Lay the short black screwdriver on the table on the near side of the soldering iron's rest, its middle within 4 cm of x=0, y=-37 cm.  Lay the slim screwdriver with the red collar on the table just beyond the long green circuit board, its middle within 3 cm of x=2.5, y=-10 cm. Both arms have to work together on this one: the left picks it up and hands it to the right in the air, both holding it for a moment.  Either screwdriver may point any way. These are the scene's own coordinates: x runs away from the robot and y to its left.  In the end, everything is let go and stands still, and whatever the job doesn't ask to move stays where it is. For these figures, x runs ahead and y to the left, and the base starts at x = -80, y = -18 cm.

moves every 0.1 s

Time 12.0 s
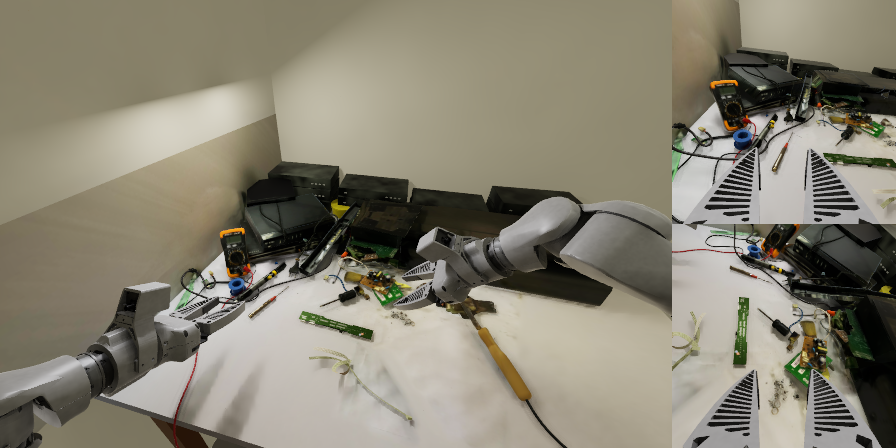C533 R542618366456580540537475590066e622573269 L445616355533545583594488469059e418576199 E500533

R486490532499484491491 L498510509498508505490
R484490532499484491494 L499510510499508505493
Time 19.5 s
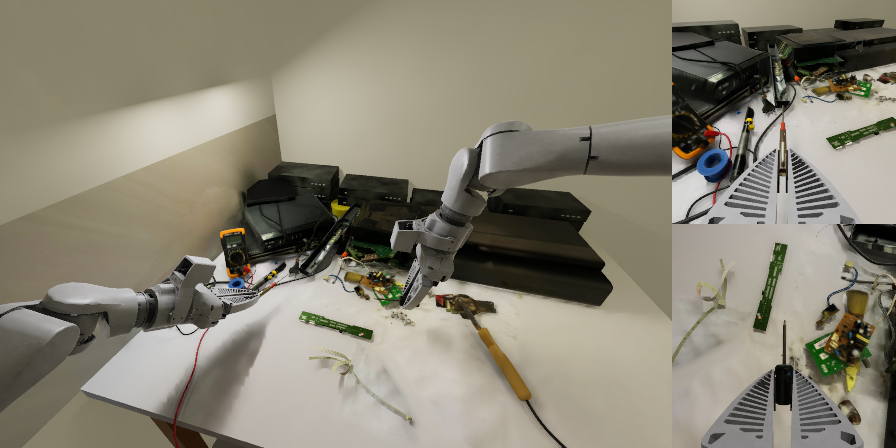C533 R547626363480598503511499599021e620525304 L453628371549559564579500439009e397573233 E500533

R529502488500512500490
R532504486500514500490
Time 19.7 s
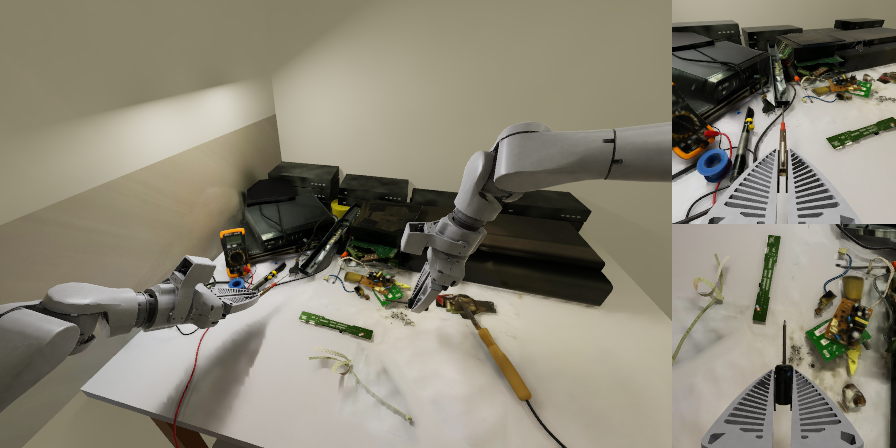C533 R552626361480598505519498598021e624526300 L453628371549559564579500439009e397573233 E500533

R528505487499512499490e516511478
R527508486499513499490e514513478
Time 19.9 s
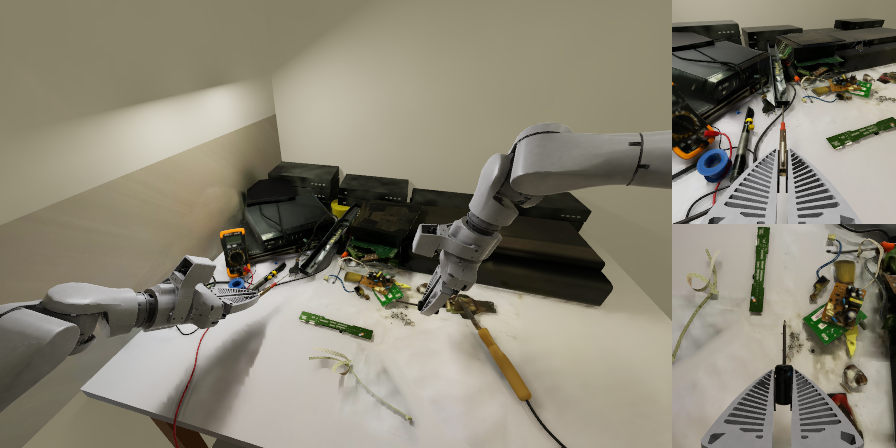C533 R557627360481598507527498596021e627528296 L453628371549559564579500439009e397573233 E500533

R531514482499515500490
R528512483499512500490
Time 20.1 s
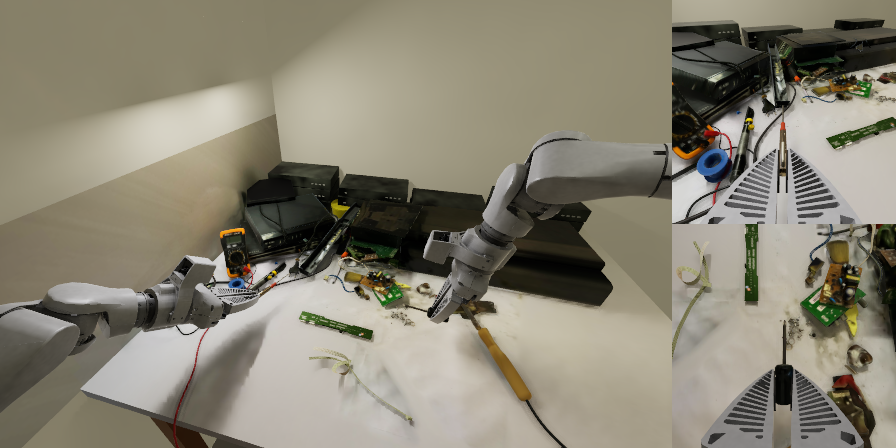C533 R563629356481598509536498593021e630530291 L453628371549559564579500439009e397573233 E500533

R526515486499510500490
R526520486499511500490
